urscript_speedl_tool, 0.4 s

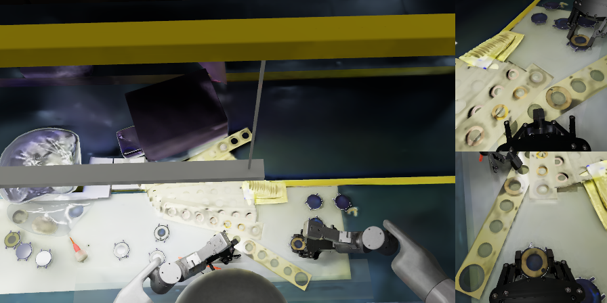R 211 1155 198, -69 72 10, 15 0 99, 39. L 15 1167 202, 71 53 46, 54 0 -84, 0. Camera 1181, 0 92 40, 100 0 0

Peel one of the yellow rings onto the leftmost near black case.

speedl(in_tool([0.000, 0.000, 0.000, 0.00, 0.00, 0.00]), a=5) # right
rq_move(66) # right
speedl(in_tool([0.000, 0.000, 0.000, 0.00, 0.00, 0.00]), a=5) # left
rq_move(255) # left
